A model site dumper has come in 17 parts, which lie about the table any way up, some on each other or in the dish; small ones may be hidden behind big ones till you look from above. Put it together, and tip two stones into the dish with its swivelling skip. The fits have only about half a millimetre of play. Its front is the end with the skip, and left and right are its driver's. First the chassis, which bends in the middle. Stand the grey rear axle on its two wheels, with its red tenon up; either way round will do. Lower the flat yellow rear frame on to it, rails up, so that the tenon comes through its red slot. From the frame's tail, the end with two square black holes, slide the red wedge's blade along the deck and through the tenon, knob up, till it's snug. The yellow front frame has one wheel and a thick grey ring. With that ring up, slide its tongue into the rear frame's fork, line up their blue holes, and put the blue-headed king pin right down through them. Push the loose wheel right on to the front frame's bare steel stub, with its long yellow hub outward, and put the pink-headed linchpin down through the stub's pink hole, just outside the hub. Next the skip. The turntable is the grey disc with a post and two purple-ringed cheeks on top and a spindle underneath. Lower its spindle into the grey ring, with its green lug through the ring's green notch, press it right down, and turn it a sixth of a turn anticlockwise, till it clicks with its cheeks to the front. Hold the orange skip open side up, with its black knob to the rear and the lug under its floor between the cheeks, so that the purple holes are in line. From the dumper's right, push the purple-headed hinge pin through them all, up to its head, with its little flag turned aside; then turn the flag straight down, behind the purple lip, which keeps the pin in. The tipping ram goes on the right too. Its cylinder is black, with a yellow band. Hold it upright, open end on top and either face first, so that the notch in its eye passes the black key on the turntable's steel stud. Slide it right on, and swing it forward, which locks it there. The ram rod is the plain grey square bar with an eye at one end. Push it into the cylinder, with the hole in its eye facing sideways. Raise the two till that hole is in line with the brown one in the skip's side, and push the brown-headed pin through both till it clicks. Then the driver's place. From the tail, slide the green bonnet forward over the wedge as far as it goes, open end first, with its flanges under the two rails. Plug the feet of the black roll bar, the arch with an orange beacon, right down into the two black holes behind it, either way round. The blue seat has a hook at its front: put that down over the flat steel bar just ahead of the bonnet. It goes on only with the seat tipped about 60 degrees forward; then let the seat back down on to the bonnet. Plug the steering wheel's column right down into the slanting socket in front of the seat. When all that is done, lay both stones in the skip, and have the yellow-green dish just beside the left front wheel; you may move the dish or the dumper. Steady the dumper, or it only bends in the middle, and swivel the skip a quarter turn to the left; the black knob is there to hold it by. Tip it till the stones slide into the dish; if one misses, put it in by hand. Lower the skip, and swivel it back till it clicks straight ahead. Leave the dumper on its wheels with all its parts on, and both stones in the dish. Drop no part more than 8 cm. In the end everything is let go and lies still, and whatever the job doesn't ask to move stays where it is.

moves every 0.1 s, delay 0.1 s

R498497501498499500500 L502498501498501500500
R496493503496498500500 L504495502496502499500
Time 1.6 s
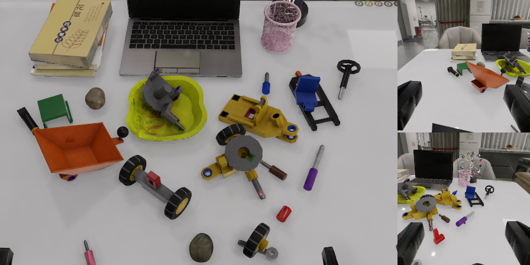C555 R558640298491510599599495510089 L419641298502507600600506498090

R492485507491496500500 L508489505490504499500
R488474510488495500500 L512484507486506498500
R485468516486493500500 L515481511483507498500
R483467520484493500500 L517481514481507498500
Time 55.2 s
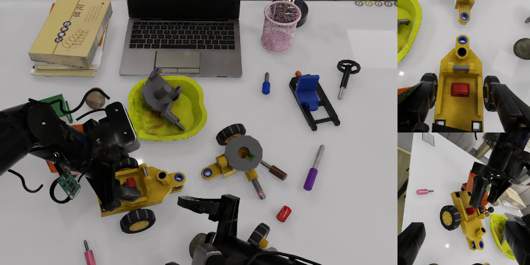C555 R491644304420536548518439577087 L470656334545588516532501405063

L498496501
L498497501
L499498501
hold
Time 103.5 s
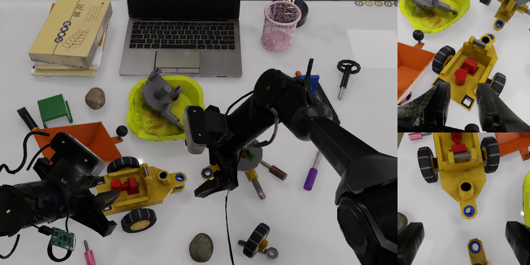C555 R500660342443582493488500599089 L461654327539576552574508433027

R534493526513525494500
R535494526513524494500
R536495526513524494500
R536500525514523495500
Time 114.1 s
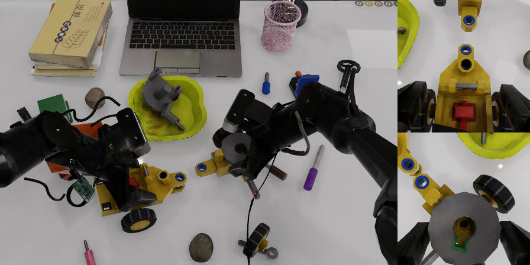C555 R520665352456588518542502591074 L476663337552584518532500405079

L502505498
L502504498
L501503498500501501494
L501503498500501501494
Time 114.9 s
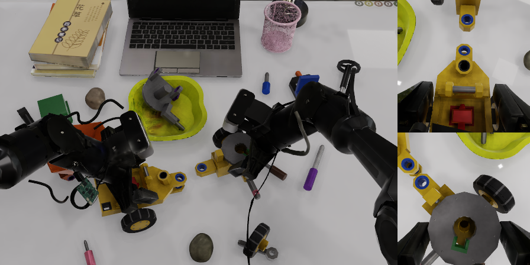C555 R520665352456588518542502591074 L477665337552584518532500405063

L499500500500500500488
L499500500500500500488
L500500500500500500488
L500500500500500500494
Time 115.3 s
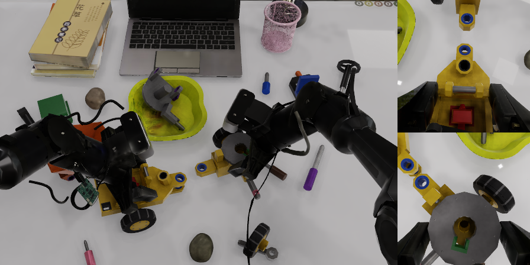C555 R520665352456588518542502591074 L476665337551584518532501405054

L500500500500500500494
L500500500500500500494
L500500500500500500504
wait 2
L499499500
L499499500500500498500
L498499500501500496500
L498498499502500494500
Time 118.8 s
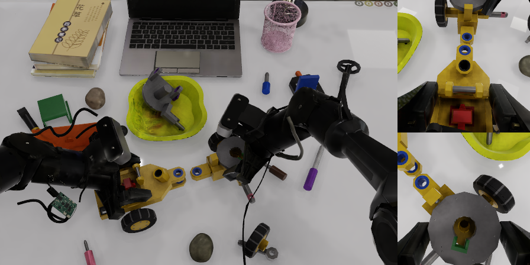C555 R518667351456588518542502591074 L475663336568570524532501405054

R495500501
R496500501
R497500501
R497500501
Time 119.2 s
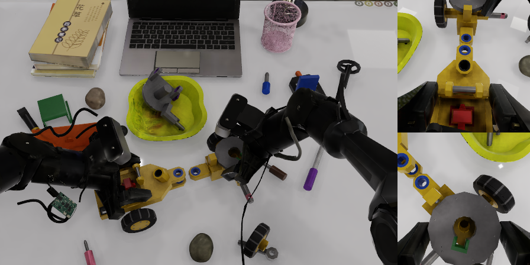C555 R517667351456588518542502591074 L475663336568570524532501405054

R497500501
R498499500
hold
hold
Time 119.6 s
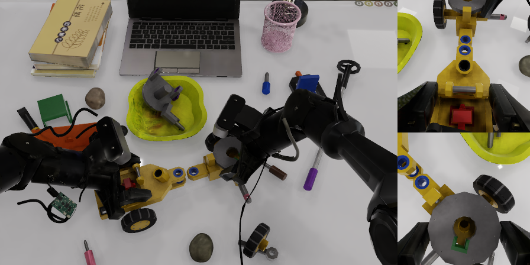C555 R517667351456588519542502591074 L475663336568570524532501405054

hold
hold
R499499500
hold
R499498500
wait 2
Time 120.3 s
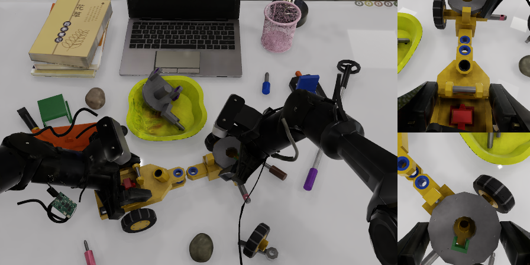C555 R516667351456588519543502590074 L475663336568570524532501405054

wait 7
R499500499
hold
R497499499
R496500498
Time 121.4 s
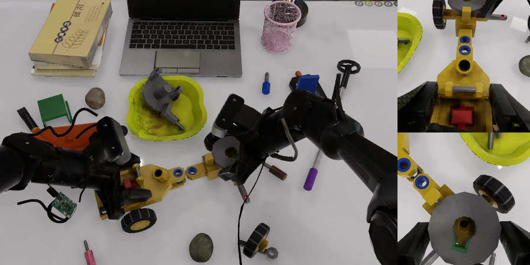C555 R516666351456588519543502590074 L475663336568570524532501405054

R495500498
R494500498
R494501498
R494501498
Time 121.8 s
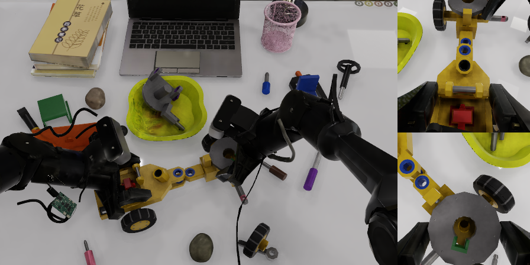C555 R514666350456588518542502591074 L475663336568570524532501405054

R496500500
hold
hold
hold
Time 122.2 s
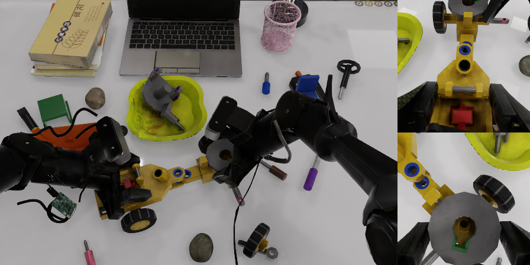C555 R513666349456588518542502591074 L475663336568570524532501405054

hold
R498500501
R496500500
R494500499
R492501498
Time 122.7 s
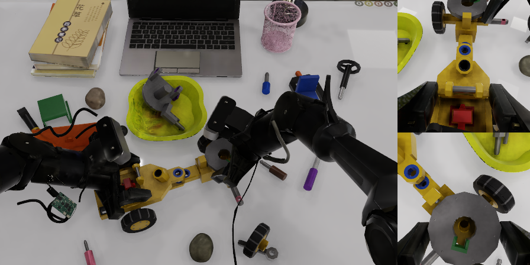C555 R512666349456588519542502591074 L475663336568570524532501405054

R493501498
R494501498
R494501498
R496501499
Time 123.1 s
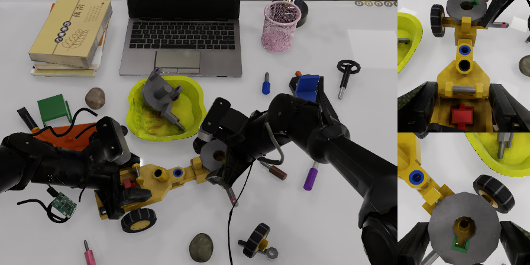C555 R510666349456588519542502591074 L475663336567570524532501405054

R498501500
hold
hold
hold
R500500501501501499514
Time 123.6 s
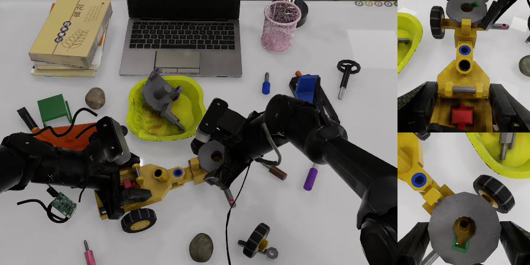C555 R509666348456588519542502591074 L475663336567570524532501405054

R500500501501501499510
R500500500501500500508
R501504499
R501505498
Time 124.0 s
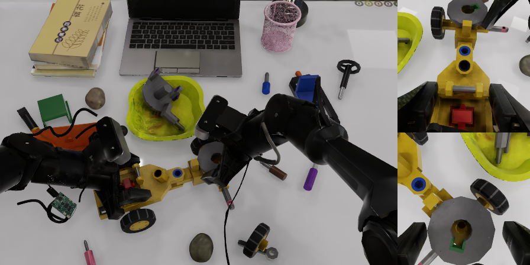C555 R509665349456587521544500590083 L474663336567570524532501405054

R501505498
R500505498
R500505498
R503500497
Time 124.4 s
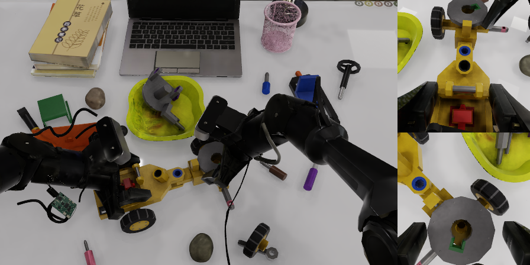C555 R509665349456587521543500591083 L474663336567570524532501405054

R505496496
R509485493
R514475491
R515473492
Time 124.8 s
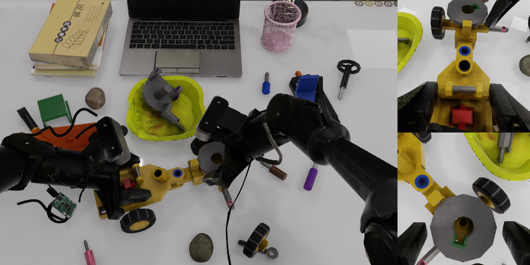C555 R510663348456587520542500591083 L474663336567570524532501405054

R514478493
R510487496
R507492499
R505495500 L500500499500500500514
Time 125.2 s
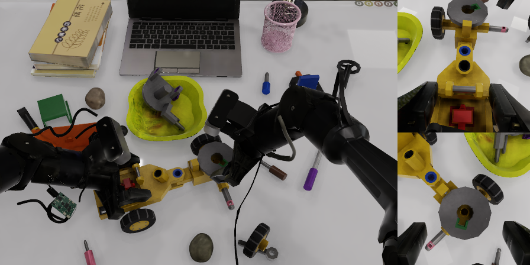C555 R513657346456587520542501591083 L474663336567570524532501405054

R504496501 L500499499500500500510
R503496501 L496495498500500500506
R503496501 L491491496
R503497501 L488488495
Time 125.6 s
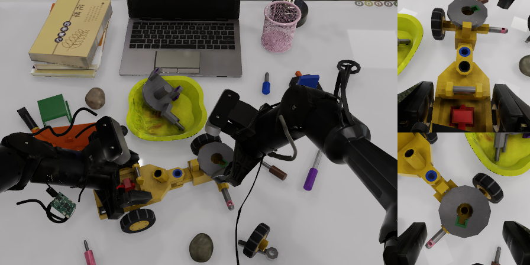C555 R513657346456588519542501591083 L474662336568570524532502405064

R502498501 L486489494
L487492493
L489495494
L491497494
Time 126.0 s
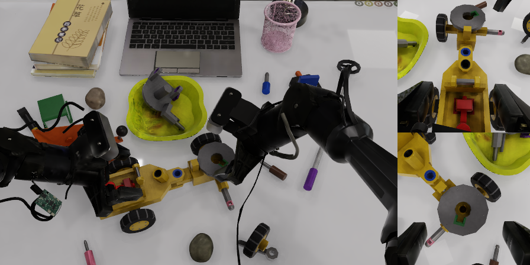C555 R514656346456588520542501591083 L471657336568569525532503405064

L493500495
L493501496
L493500496
L492499496
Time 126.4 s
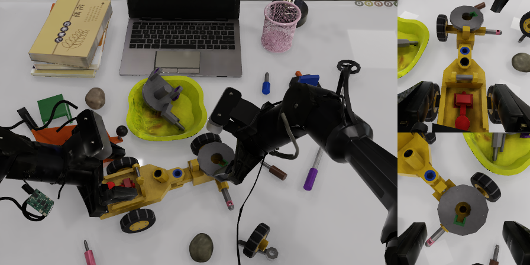C555 R514656346456588520542501591083 L469655335568569525531503405064

L493500496
L495502497
L497504498
L497505498
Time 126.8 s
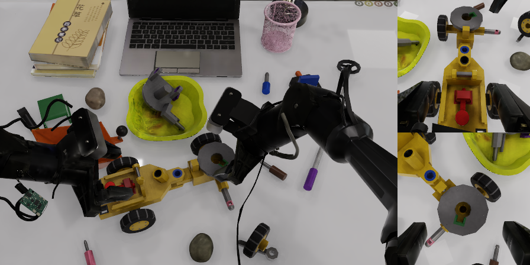C555 R514656346456588520542501591083 L468654334568569525531503405064

L498505498
L498504499
L499503499
L499502500
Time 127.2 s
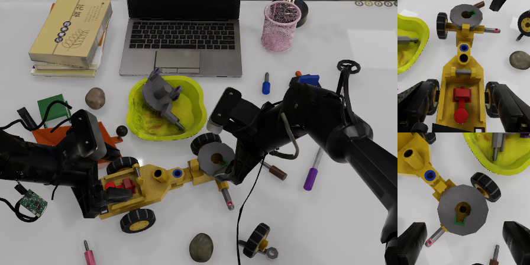C555 R514656346456588520542501591083 L467655334568569524532502405064

hold
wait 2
R501496502499502499500
R503491504499504498500
R508481510498509497461
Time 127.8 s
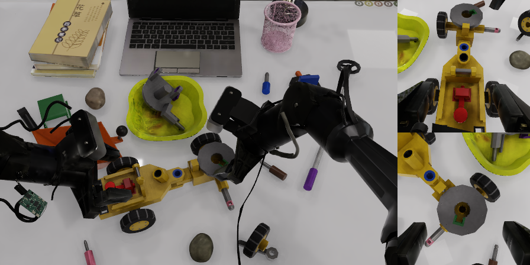C555 R514655347457588520543500590083 L467655334568570524532502405064

R511474513498512495461
R516470517498517494475
R520472519498520493495
R522486522499522493500
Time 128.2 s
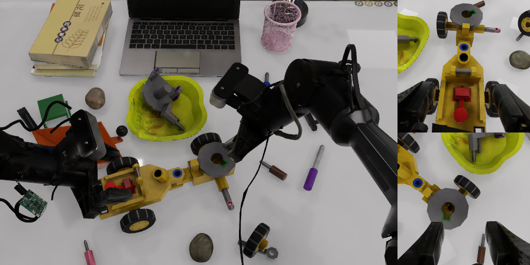C555 R518646352464590525556499583044 L467655334568570524532502405064

R522500525500524494500
R522515529501524494500
R522520532502524495500
R521520536506524495500
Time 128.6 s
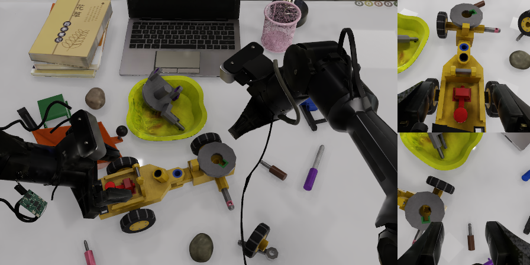C555 R524645358477592531575496566044 L467655334568570524532502405064

R521518537508524496500
R521516539510524496500
R520514539512523497500
R519512540514522498500
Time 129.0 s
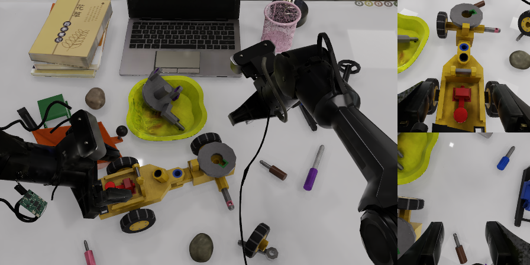C555 R530652368491592539590491542044 L467655334568570524532501405064

R517511541515521499500
R515509541516520500500
R513507541517518501500
R511506540518516502500
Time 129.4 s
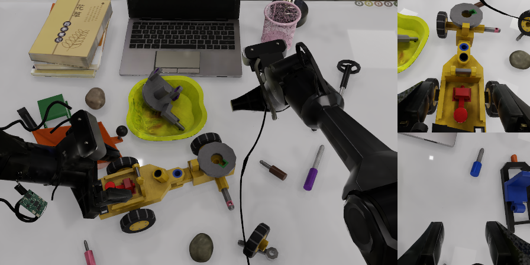C555 R536659378502587549598489516044 L467655334568570524532501405064

R508505539519514503500
R506506537518512503500
R503506533517509503500
R501501525514504501500
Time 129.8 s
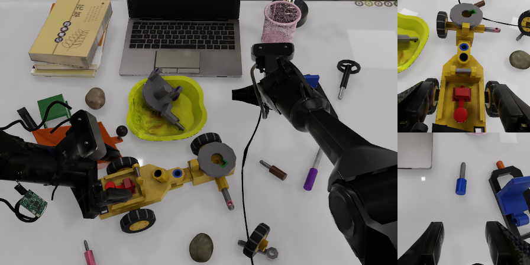C555 R539666387509580559600493494044 L467655334568570524532501405064

R499499521512502501500
R498498518511500500500
R497499516510499500500
R497496513508498499500
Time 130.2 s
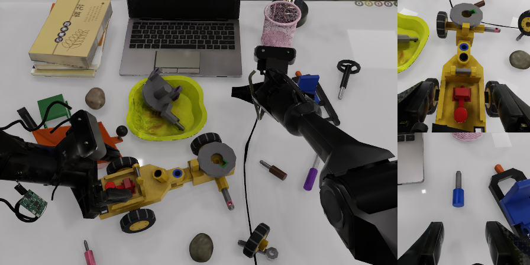C555 R540670392511576564599498485044 L467655334568570524532501405064

R496495511507497499500
R496495510506497498500
R496496510507497499500
R496495510507497499500
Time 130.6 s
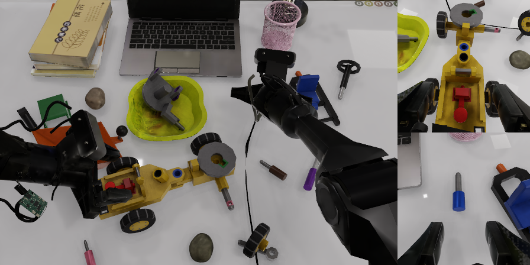C555 R540673394512574566598500482044 L467655334568570524532501405064

R495494510507496499500
R495495509506496498500
R496493507505495497500
R496491506504495497500
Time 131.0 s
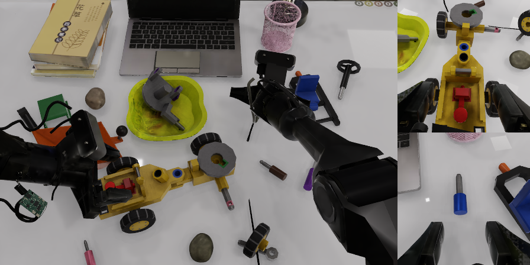C555 R539675395511573568598503480044 L467655334568570524532501405064

R496488505504495497500
R496488505504495497500
R496488505504495497500
R496488505504495497500
R497489504504495497500
